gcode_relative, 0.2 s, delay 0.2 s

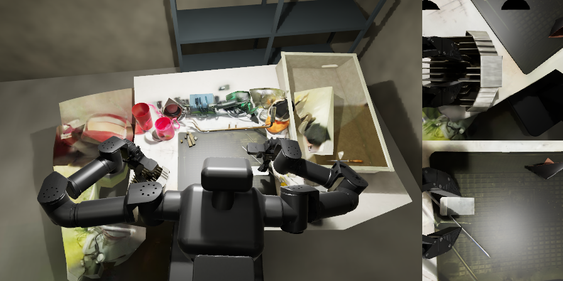R 326 -207 83, 2 14 -99, 100 5 3, 63. L 230 363 87, -8 -10 -99, -85 52 1, 43. Camera -190 30 1275, 47 2 -88, 4 -100 0

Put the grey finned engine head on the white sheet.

T1 G91 G1 X-2.9 Y-0.8 Z-18.1 A0.0 B0.1 C0.0 S63.3
T2 G91 G1 X-1.1 Y1.5 Z0.7 A0.1 B0.2 C0.4 S56.0
